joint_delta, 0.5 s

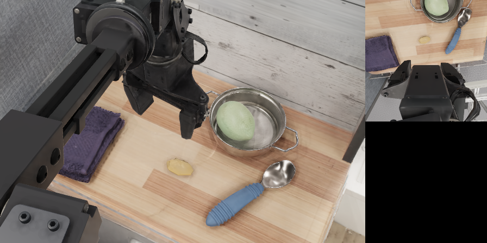R joints 12 -3 23 -2 72 18, 270 47 145, -1 -6 -100, -12 -99 6, 56. Camera -7 -115 606, 50 26 -83, 46 -89 0

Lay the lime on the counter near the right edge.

R446597419507487184500
